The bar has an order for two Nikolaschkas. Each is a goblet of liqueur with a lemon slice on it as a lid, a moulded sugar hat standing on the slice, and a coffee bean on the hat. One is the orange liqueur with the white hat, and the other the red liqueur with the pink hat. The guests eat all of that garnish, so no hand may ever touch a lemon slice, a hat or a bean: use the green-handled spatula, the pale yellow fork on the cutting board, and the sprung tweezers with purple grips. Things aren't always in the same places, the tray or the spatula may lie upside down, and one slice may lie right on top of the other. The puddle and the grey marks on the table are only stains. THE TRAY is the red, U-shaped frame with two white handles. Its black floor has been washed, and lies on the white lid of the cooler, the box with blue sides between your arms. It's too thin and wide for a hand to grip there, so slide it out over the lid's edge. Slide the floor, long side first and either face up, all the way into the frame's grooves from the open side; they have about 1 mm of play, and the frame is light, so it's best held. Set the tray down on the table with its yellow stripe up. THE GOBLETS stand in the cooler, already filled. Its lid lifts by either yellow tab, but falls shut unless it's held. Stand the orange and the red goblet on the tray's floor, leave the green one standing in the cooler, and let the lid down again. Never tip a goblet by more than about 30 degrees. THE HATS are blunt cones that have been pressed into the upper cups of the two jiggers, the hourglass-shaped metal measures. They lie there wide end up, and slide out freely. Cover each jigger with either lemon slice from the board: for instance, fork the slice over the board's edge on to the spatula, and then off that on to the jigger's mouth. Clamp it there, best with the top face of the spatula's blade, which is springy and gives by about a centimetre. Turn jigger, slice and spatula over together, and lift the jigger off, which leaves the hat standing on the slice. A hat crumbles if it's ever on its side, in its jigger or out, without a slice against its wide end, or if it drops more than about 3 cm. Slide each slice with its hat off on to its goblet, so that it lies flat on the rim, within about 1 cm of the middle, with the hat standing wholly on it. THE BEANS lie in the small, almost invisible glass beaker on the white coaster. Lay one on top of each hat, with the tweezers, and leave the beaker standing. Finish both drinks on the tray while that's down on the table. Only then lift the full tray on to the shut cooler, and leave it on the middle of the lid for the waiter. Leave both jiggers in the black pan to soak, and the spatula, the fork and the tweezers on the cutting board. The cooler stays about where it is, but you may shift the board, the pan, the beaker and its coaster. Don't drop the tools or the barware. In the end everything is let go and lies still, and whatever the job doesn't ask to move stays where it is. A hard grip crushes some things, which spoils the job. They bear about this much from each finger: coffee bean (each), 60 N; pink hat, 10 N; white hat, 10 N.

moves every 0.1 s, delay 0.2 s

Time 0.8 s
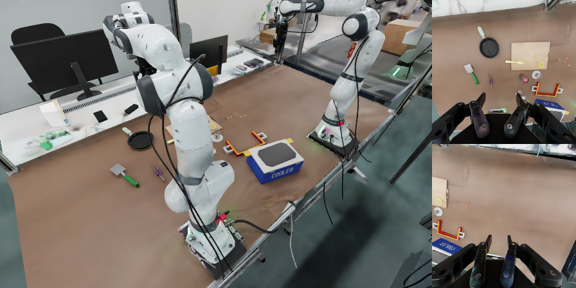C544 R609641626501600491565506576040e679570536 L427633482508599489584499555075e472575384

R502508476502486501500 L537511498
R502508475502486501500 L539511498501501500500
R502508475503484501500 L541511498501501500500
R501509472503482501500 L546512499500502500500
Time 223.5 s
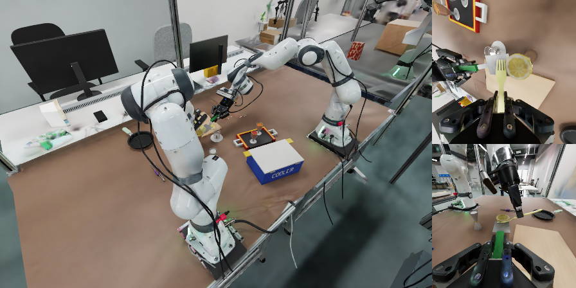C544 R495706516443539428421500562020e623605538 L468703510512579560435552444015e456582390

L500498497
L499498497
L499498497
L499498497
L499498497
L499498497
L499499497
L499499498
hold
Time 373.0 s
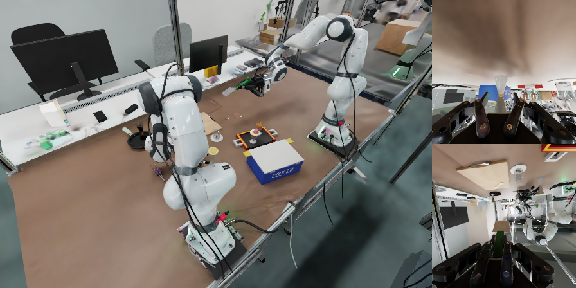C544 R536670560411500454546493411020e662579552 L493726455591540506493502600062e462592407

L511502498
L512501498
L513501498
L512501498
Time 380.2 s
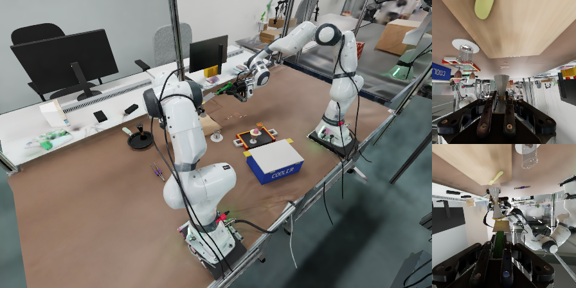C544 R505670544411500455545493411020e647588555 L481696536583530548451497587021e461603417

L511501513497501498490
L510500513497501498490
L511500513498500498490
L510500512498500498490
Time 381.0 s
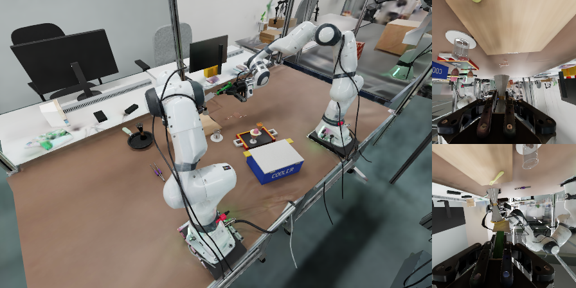C544 R504670544411500455545493411020e647588555 L484695539583530548451498587021e462603417

L505502508
L505502508
L505502508
L505502508
L505502508
L505502507
L503504506
L501505503
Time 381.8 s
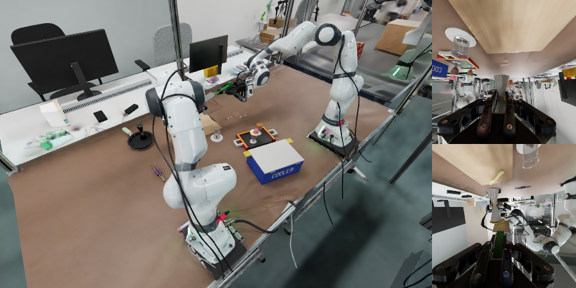C544 R504670544411500455545493411020e647588555 L485694540583530547450500587021e463603418

L499505501
L498505500
L498505499
L498504499
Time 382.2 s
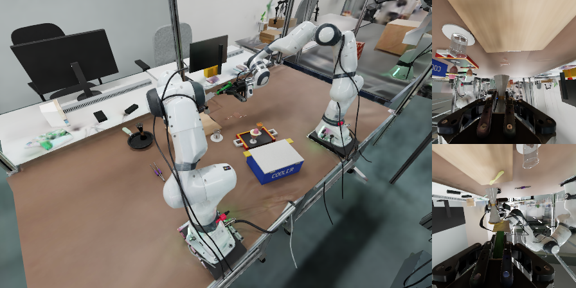C544 R504670544411500455545493411020e647588555 L486694541583529547451500587021e463604418

L498504499
L498504499
L498504499
L498504499
L499504499
L500503499
L502501498
R500498501 L502500498
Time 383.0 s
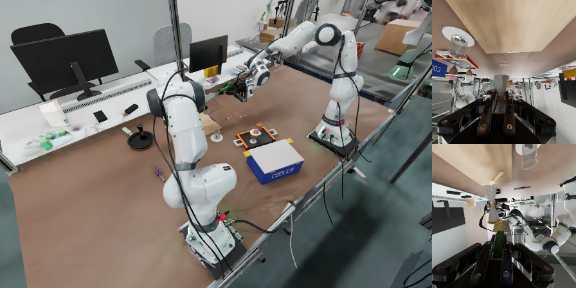C544 R505670544411500455545493411020e647588555 L485695541583530547450501587021e463605419

L501499498
L501499498
L501499498
L501499498
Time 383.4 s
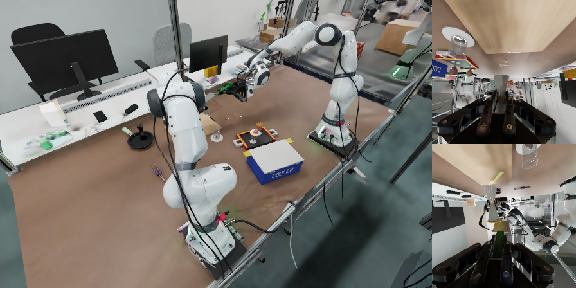C544 R505670544411500455545493411020e647588555 L485695541583530547451501587021e463605419

L501499498
hold
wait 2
R500504501 L500501498501500500490
R500507501 L501502498
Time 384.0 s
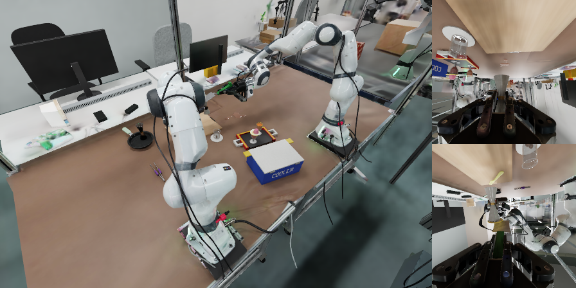C544 R505670544411500455545493411020e647588555 L485695541584529547451501587021e463605419

R500511501 L501502498
R500513501 L501502498
R499513500 L501501498
R498514500
R498513500
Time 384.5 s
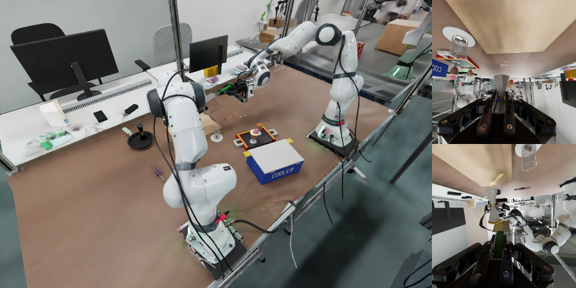C544 R506671544411501455545493411020e647588555 L486696541584529546451501587021e463605419

R497511500 L500498499
R497510500503499503490 L499498500504500501490
R497509500505499504490 L498497502507500502490
R497510500510499506490 L496496505511500505490
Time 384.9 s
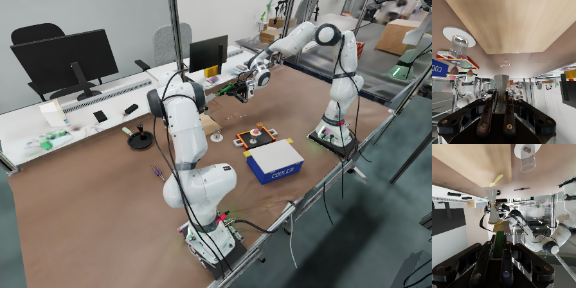C544 R506672544411501455545493411020e647588555 L486696541584529546451501587021e463605419

R497510500513500507490 L495494509514500506490
R497510500517499510490 L492492513518499508490
R497510499520499511490 L490490517522498510490
R497510499522499512490 L489488519524498511490
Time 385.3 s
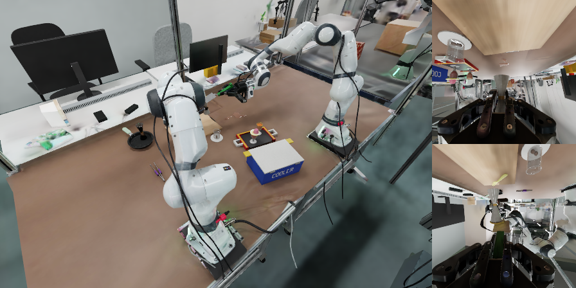C544 R506672545411501455545505411020e647588555 L485695542583528548454489588021e463605419

R496510499523499512490 L489487519525498512490
R496510499524500512490 L490486519525498512490
R496509499524500512490 L490485518525497512490
R496508500524500513490 L491483518525497511490
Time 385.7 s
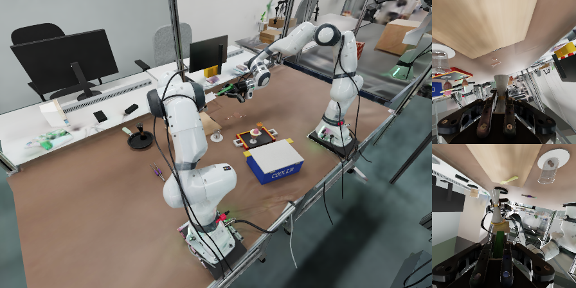C544 R506672544411500455543531415020e647589555 L483692546580526553457463582021e463605419

R496507500524500513490 L492482517525497511490
R496507501524500513490 L492480515525497511490
R496507501524500512490 L493480514525497512490
R495506501524500512490 L494479512525497512490
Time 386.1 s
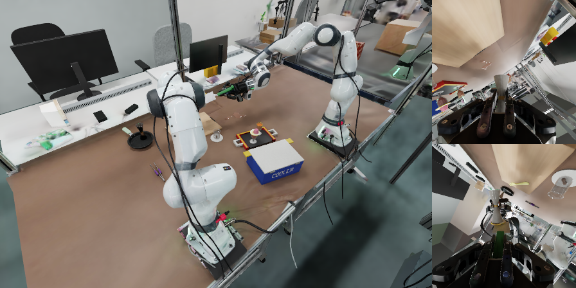C544 R506673544411500454538555426020e646589554 L481689550578521559463439570021e463605419

R495505501524500512490 L494478511524497512490
R495504501524500513490 L495476509524498512490
R495503502524500513490 L496475508524498512490
R495503502524501513490 L497474506525498511490
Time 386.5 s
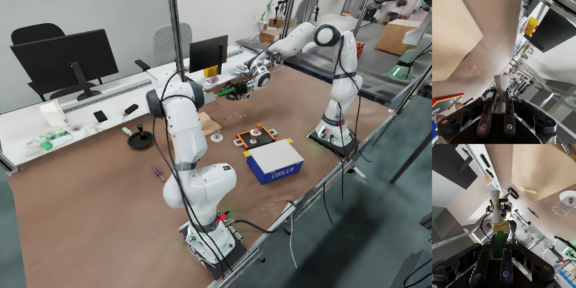C544 R506674544411500454530575442020e646589554 L480684553575515564471420553021e462605419

R495503502524501513490 L497473504525498511490
R494502502524501513490 L499473501525498511490
R494501502524501513490 L499472499525498511490
R494501502524501513490 L500472497525499510490
